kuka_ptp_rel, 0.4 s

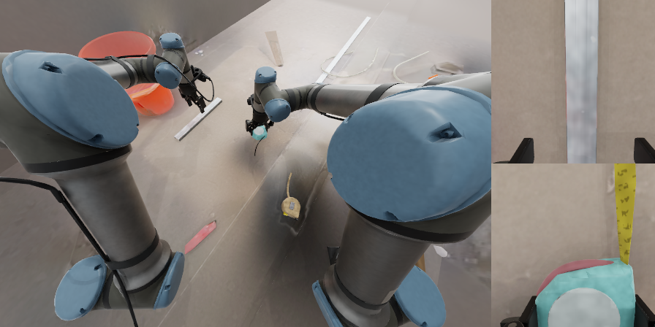R joints 107 -53 88 -123 -89 1, 603 -60 29, -1 0 -100, 27 -96 0, 78. L joints -88 -130 -76 -65 92 36, 725 282 73, 0 0 -100, -56 -83 0, 87. Camera 122 1 650, 43 1 -90, 1 -100 -1

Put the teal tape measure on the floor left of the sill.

R: PTP_REL {A1 -0.02, A2 0.37, A3 0.06, A4 -0.44, A5 0.00, A6 -0.02}
R: GRIP(38.3)
L: GRIP(87.1)
